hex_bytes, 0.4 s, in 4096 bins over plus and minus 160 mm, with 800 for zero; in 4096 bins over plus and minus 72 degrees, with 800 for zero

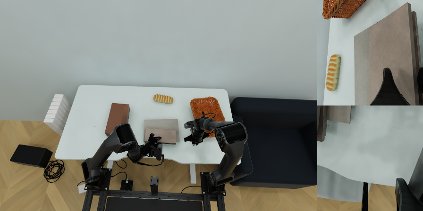R 232 1032 366, 3 99 -14, 98 0 21, 14. L 18 1045 384, 61 54 57, -3 74 -67, 35. Camera 1138, 1 85 52, 100 -1 0

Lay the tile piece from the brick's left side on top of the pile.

800800800800800800EEC8B77886A37C47D9726A49
